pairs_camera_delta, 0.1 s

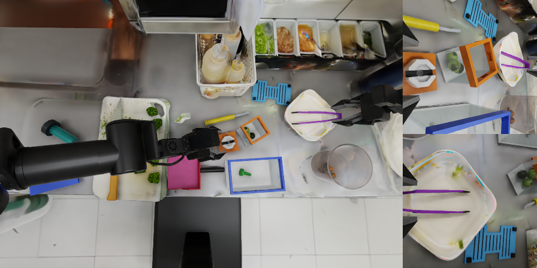R 445 -64 647, -52 12 85, 3 -99 16, 39. L 59 27 642, 75 -6 66, 20 97 -13, 62. Camera 707, 1 -14 -99

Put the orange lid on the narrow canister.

R: position x=+0 y=-1 z=-2 rotation rx=+0.2 ry=+0.0 rz=-0.1 grip=+1 | L: position x=+0 y=+0 z=+0 grip=+1
